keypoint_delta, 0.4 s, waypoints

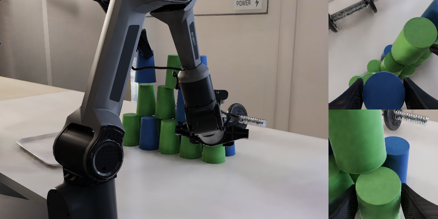R 121 261 882, 21 44 88, 97 0 -23, 49. L -50 65 1007, 54 83 15, 25 1 -97, 45. Camera 321, 0 21 98, 100 0 0

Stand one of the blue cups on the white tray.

R500500500504500499495500501 L371533457497498491511499485
